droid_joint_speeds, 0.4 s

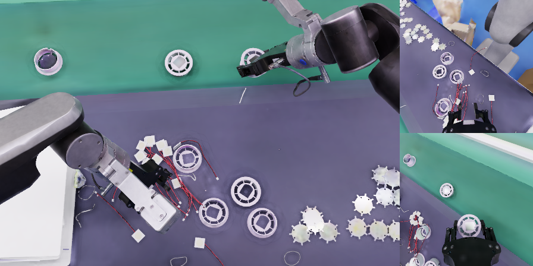R joints 69 41 -78 -77 89 55 -2, 535 -120 91, 27 41 -87, 53 -82 -22, 57. L joints -75 49 97 -104 -11 3 -64, 298 84 80, -23 -39 -89, -71 69 -12, 33. Camera 172 13 976, 25 -2 -97, -7 -100 0

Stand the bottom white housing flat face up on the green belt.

[0.18, -0.39, -0.34, 0.40, -0.21, 0.10, -0.07, 0.33, -0.23, -0.28, 0.37, -0.17, 0.22, 0.50, -0.07, 0.64]
